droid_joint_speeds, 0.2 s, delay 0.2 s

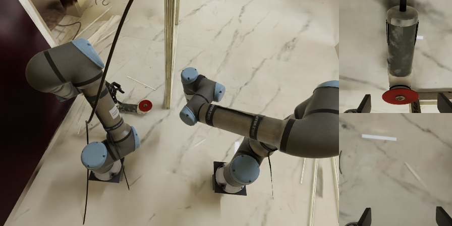R joints -32 -84 -125 -72 83 148, 324 -127 318, 0 -23 -97, -100 0 0, 87. L joints -52 -117 -121 -57 61 -46, 471 362 159, 0 -61 -79, 100 0 0, 88. Camera -192 -6 1203, 48 3 -87, 9 -100 2

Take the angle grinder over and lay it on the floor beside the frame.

done
